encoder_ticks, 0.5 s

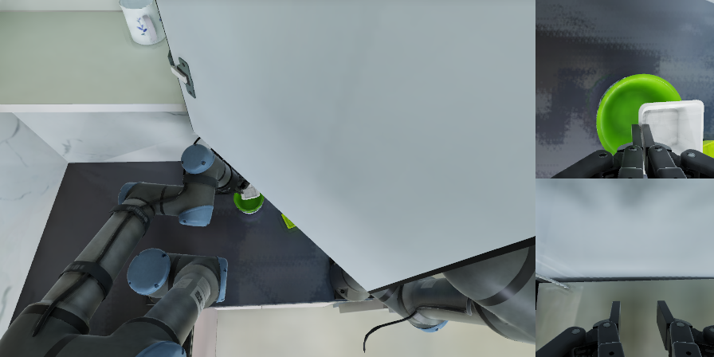R joints -129 -83 -110 -53 108 -36, 379 -670 314, 50 0 -87, 1 -100 0, 33. L joints -96 -62 -146 -49 76 -21, 276 73 128, 19 -27 -94, 18 -93 31, 3. Camera -152 4 975, 49 -3 -87, -3 -100 2
585,1103,801,1440,3282,1636,33,955,1341,384,1492,2907,1810,3

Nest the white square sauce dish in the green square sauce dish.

585,1103,801,1440,3282,1636,34,879,1245,439,1488,2897,1963,0
